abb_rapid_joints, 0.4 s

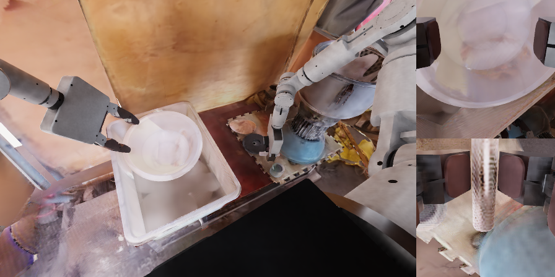R joints -144 -43 -87 101 -87 35 -15, 430 -632 67, 8 -23 -97, 79 -58 20, 23. L joints -150 -97 139 -89 -44 99 -115, 616 9 383, 25 -39 -88, 64 -61 46, 101. Torso joints 12. Base. Head -29 48. Camera 54 -29 896, 58 -32 -75, -48 -88 0
T_ROB_R: MoveAbsJ [-143.8,-43.4,-86.7,101.1,-86.7,35.1,-15.4], vmax, fine, tool0;
T_ROB_R: g_MoveTo 22.6;
T_ROB_L: MoveAbsJ [-150.3,-96.6,139.4,-89.0,-44.5,99.3,-114.9], vmax, fine, tool0;
T_ROB_L: g_MoveTo 101.4;
Set_torso [12.4];
Set_base [0.0,0.0,0.0];
Set_head [-28.9,48.0];

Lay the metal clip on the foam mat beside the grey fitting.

T_ROB_R: MoveAbsJ [-144.5,-43.5,-86.9,101.0,-86.6,34.3,-15.3], vmax, fine, tool0;
T_ROB_R: g_MoveTo 22.3;
Set_head [-28.8,48.1];
